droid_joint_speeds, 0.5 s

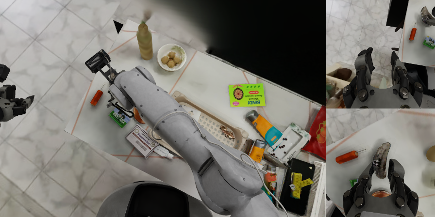R joints -29 -111 20 -36 -48 4 54, 465 210 31, 29 35 -89, 78 -63 0, 36. L joints 54 18 -26 -122 -5 10 -14, 345 443 161, 57 -5 -82, -9 -100 0, 40. Camera 218 22 888, 21 3 -98, 16 -99 0

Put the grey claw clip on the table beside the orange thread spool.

[0.00, 0.01, 0.00, -0.02, 0.00, 0.00, 0.01, 1.00, 0.00, 0.00, 0.00, 0.00, 0.00, 0.00, 0.00, 0.66]
